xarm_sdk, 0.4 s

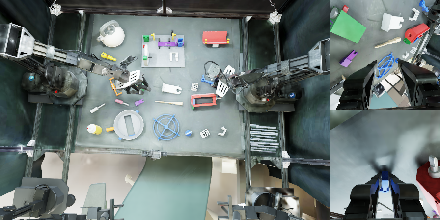R 40 -263 13, 18 39 -90, -91 41 0, 11. L -36 66 101, -14 -67 -73, 15 -74 65, 38. Camera -291 -28 1016, 18 0 -98, 4 -100 0
right.set_servo_cartesian([40.3, -262.5, 13.0, -179.7, 25.5, -113.9])
right.set_gripper_position(146)
left.set_servo_cartesian([-36.4, 66.4, 101.4, 138.0, 11.8, 0.7])
left.set_gripper_position(507)

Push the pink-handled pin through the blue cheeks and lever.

right.set_servo_cartesian([40.3, -262.5, 13.0, -179.7, 25.5, -113.8])
right.set_gripper_position(0)
left.set_servo_cartesian([-42.4, 107.1, 84.9, 142.8, 2.9, -14.9])
left.set_gripper_position(489)
